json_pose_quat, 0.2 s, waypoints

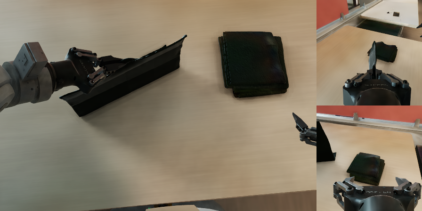R 298 -350 180, 79 19 -58, 24 -97 1, 102. L 408 68 252, 33 -75 -57, -91 -41 0, 9. Camera 91 17 1017, 27 -2 -96, -9 -100 0
{"right": {"position": [0.298, -0.350, 0.180], "rotation": [0.049, -0.882, -0.112, -0.454], "gripper": 0.102}, "left": {"position": [0.408, 0.068, 0.252], "rotation": [0.252, 0.745, -0.481, 0.387], "gripper": 0.009}}

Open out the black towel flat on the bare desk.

{"left": {"position": [0.377, 0.061, 0.242], "gripper": 0.000}}
